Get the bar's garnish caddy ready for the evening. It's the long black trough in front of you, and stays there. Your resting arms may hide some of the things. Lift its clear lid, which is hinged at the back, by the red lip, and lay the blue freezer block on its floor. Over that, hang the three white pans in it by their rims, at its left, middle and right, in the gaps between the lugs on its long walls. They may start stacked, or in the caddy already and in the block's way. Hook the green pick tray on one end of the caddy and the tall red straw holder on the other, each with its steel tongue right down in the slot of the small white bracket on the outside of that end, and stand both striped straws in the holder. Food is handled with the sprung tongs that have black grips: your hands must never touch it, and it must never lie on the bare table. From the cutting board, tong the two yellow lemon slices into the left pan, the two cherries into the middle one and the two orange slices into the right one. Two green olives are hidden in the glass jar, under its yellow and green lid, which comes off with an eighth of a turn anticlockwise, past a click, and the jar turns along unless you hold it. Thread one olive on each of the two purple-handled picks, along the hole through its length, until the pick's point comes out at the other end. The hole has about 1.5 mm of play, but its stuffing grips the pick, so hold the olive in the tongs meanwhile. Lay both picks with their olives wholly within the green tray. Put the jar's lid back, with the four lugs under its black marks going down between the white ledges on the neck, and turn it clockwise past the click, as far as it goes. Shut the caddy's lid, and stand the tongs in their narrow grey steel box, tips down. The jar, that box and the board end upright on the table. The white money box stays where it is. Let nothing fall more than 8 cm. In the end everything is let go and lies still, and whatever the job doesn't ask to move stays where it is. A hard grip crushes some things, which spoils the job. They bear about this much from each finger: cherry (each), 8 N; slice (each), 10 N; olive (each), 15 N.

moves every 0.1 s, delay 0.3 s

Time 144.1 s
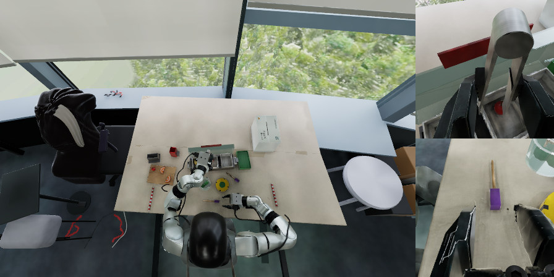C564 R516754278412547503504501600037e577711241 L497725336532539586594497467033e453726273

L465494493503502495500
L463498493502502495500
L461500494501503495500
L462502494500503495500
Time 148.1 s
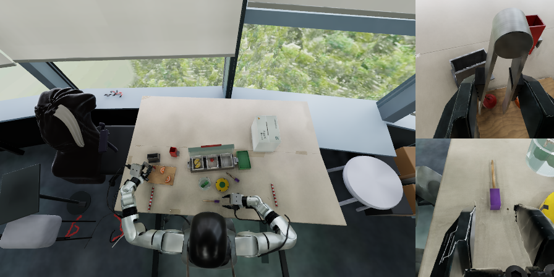C564 R516754278412547503504501600037e577711241 L418737324532543584594494467033e421714243

L502502509
L504505511498501501500
L504509510497501501500
L504512506497501500500
L502512501
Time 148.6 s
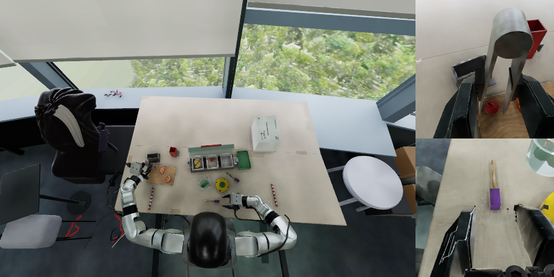C564 R516754278412547503504501600037e577711241 L418736327532542585594495467033e421714245

L502513499
L503512500
L503514500
L503511500
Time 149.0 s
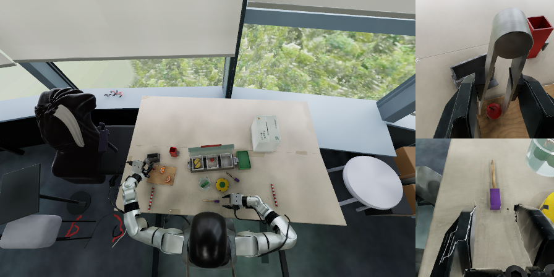C564 R516754278412547503504501600037e577711241 L418739328532544584594495467033e422714248

L503508500
L503505501
L503504501
L503503501
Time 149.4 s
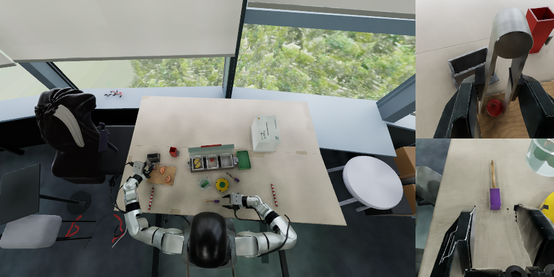C564 R516754278412547503504501600037e577711241 L418742328532544584594495467033e423716248

L504502500500501500490
L504502500
L504502500500501499493
L503502500499501499494
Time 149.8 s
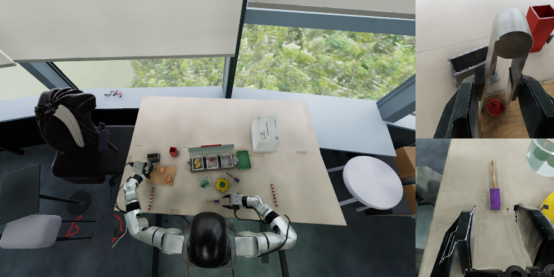C564 R516754278412547503504501600037e577711241 L418743328532544584594495467031e423716249

L503502500499500499494
L501487500499500500504
L501472500
L501475500
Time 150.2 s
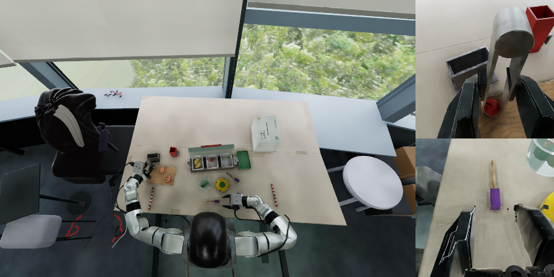C564 R516754278412547503504501600037e577711241 L419743328533544584594496466029e423716249

L501485501
L510486501
L518478502
L531479503
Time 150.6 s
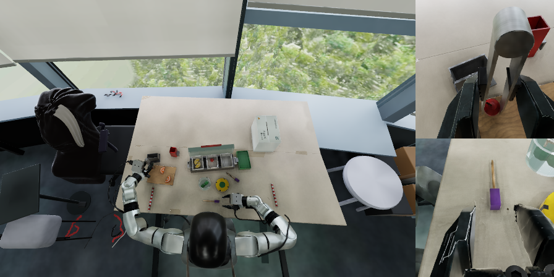C564 R516754278412547503504501600037e577711241 L419737328533546583594495465029e422713248

L538484504
L542490504
L543492504
L543492504
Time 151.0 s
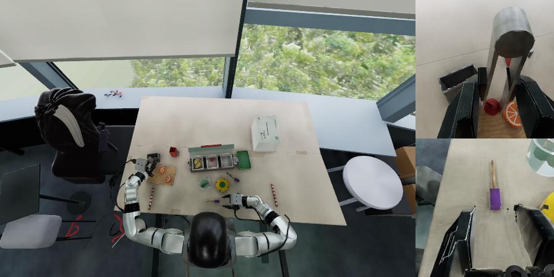C564 R516754278412547503504501600037e577711241 L426733329532546583594495466029e421712247

L542491503
L543494502
L542495502
L543496502
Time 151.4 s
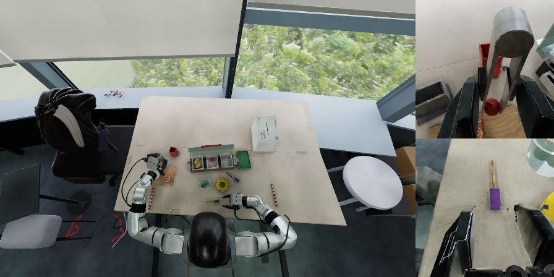C564 R516754278412547503504501600037e577711241 L441730330532545583594495466029e423715249

L542497502e518516523
L542497501
L541497501
L540497501
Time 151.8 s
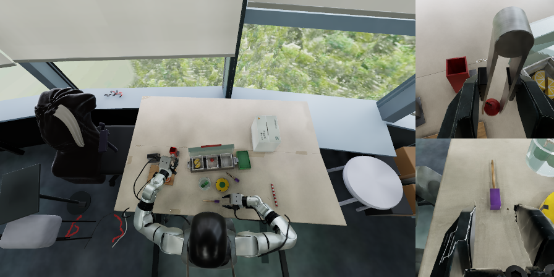C564 R516754278412547503504501600037e577711241 L456728331533544584594495466029e427719255

L542498502
L542498502
L543498502
L542498502
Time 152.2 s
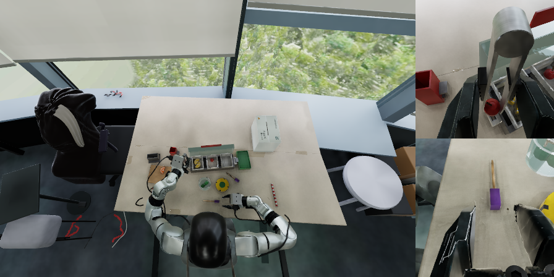C564 R516754278412547503504501600037e577711241 L471727331533544584594495466029e436724263

L542498502
L539499502
L535500502
L528500502
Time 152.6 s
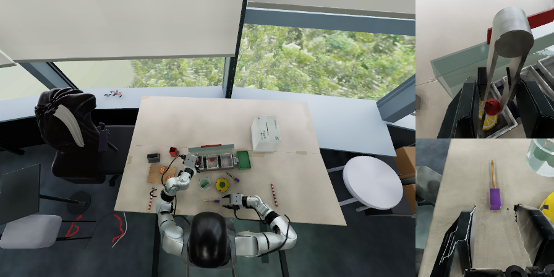C564 R516754278412547503504501600037e577711241 L486725332533544584594495466029e446726270

L522498502
L519498502
L512497501
L510501501
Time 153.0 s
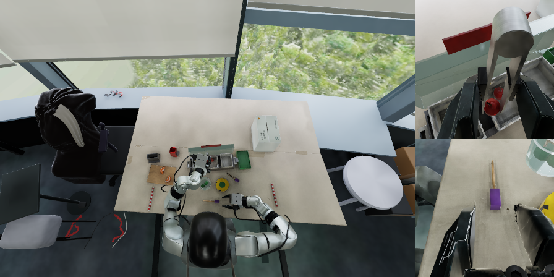C564 R516754278412547503504501600037e577711241 L497726332533545583594495465029e455726274

L509502501
L510503501
L510505500
L510505500
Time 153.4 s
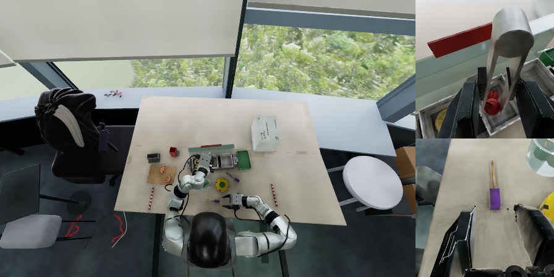C564 R516754278412547503504501600037e577711241 L501726332532546583594496466029e458726275

L510505500
L509502500
L507500499
L506499499
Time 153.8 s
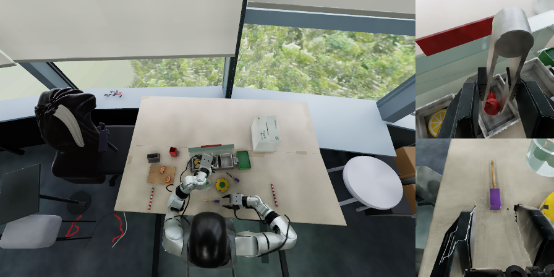C564 R516754278412547503504501600037e577711241 L502728332532546583594496466029e459727274

L505498499
L505498499
L505498499
L504498500
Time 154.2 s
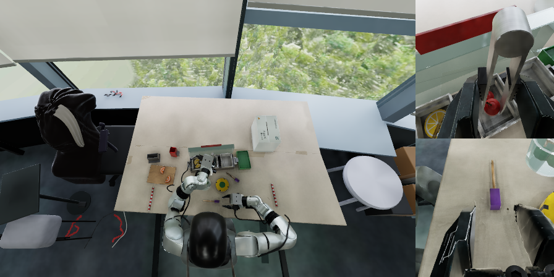C564 R516754278412547503504501600037e577711241 L503729332532546583594496466029e459727274

L502498500
L501498500
hold
hold
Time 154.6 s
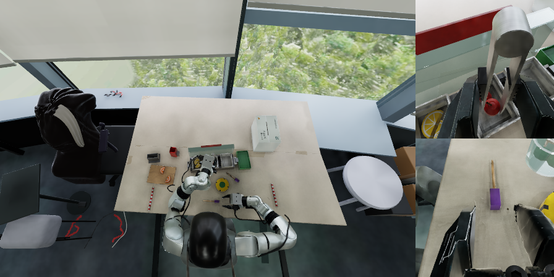C564 R516754278412547503504501600037e577711241 L504729332532545583594496466029e459728274

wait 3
L501504499
L501509498501500499500
L500514498
L500515499
L499512500
L499508500
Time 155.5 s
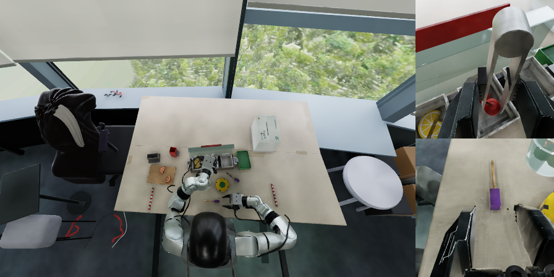C564 R516754278412547503504501600037e577711241 L505731332533545583594496465029e459728273

L499507501
L499508500
L498511500
L498512500
